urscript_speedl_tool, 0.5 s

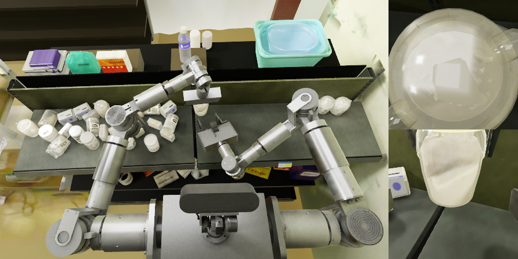R 39 954 533, -35 24 91, 93 0 36, 80. L 9 935 608, -3 94 33, 99 -1 11, 73. Camera 1086, -2 89 45, 100 2 0

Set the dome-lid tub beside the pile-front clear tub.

speedl(in_tool([-0.001, -0.002, 0.070, 0.00, 0.00, 0.00]), a=5) # right
rq_move(4) # right
speedl(in_tool([0.000, 0.000, 0.001, 0.00, -0.01, -0.02]), a=5) # left
rq_move(38) # left
